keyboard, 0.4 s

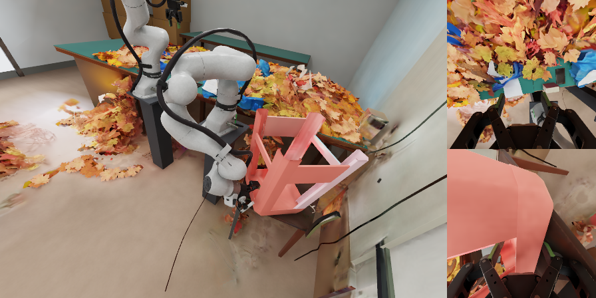R 280 790 554, 82 50 26, -48 86 -16, 86. L -357 190 1608, 5 100 7, 83 0 -55, 77. Camera 832, 8 65 75, 99 -12 0

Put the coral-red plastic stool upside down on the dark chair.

R> a28 r40 s22
